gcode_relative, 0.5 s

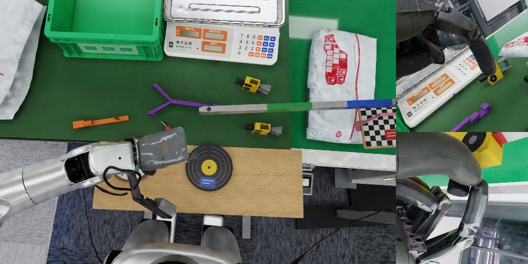R 444 -474 328, 44 27 -85, 90 -15 42, 0, tips 59 148 86, 64 132 127, 26 100 80, 22 99 84, 8 124 87. L 296 28 150, 22 -31 -93, -30 88 -36, 67, tips 47 -114 134, 25 -157 151, -11 -109 87, -17 -112 85, -26 -133 88. Camera 209 -22 908, 20 2 -98, 9 -100 0

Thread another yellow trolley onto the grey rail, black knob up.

T1 G91 G1 X-13.2 Y13.1 Z34.4 A0.0 B0.0 C-0.1 S0.0
T2 G91 G1 X0.0 Y0.0 Z0.0 A0.0 B0.0 C0.0 S69.8
